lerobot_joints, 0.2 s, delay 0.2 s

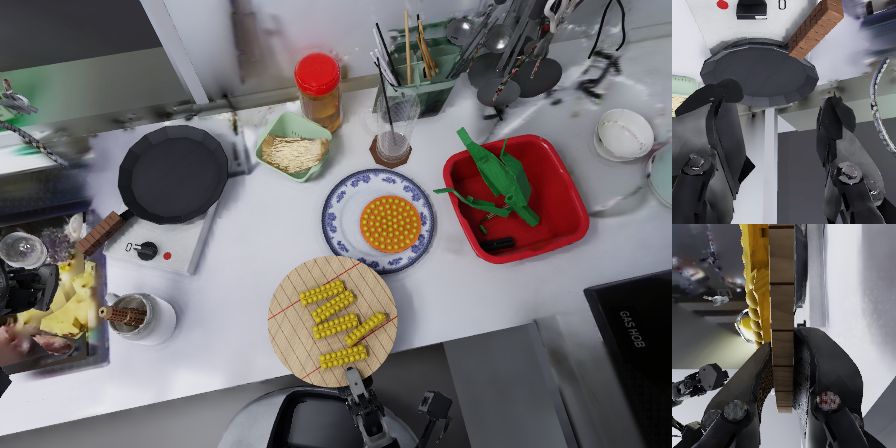R joints -87 -40 11 -119 3 -20 -50, 231 -29 85, 86 51 -1, -1 -1 -100, 10. L joints 47 44 -43 -136 152 -5 40, 279 419 239, 37 -2 -93, 5 100 0, 38. Camera 218 -6 841, 32 5 -95, 16 -99 0
{"right_j1.pos": -87.2, "right_j2.pos": -39.9, "right_j3.pos": 11.5, "right_j4.pos": -118.9, "right_j5.pos": 3.4, "right_j6.pos": -19.5, "right_j7.pos": -49.8, "right_grip.pos": 8, "left_j1.pos": 47.2, "left_j2.pos": 43.7, "left_j3.pos": -42.6, "left_j4.pos": -135.7, "left_j5.pos": 152.0, "left_j6.pos": -5.1, "left_j7.pos": 39.8, "left_grip.pos": 31}

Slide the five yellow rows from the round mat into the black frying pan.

{"right_j1.pos": -82.9, "right_j2.pos": -51.1, "right_j3.pos": 17.7, "right_j4.pos": -117.5, "right_j5.pos": 7.6, "right_j6.pos": -7.6, "right_j7.pos": -44.1, "right_grip.pos": 0, "left_j1.pos": 47.2, "left_j2.pos": 43.7, "left_j3.pos": -42.6, "left_j4.pos": -135.7, "left_j5.pos": 152.0, "left_j6.pos": -5.1, "left_j7.pos": 39.8, "left_grip.pos": 32}
